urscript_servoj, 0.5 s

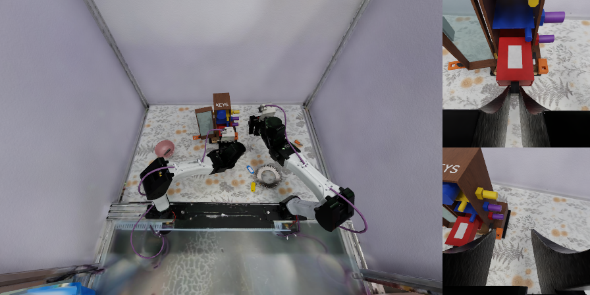R joints 29 69 58 -2 15 4, 367 -147 292, 95 24 -20, 25 -97 -1, 58. L joints -61 99 68 -3 -62 -30, 327 1 180, 96 8 -25, 8 -100 -2, 12. Camera -173 -1 957, 51 2 -86, 1 -100 -2
servoj([0.5144, 1.1986, 1.0152, -0.0390, 0.2612, 0.0650]) # right
rq_move(89) # right
servoj([-1.0694, 1.7317, 1.1928, -0.0580, -1.0777, -0.5257]) # left
rq_move(221) # left

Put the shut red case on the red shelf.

rq_move(90) # right
servoj([-1.0253, 1.7633, 1.2172, -0.0055, -1.0550, -0.4767]) # left
rq_move(255) # left
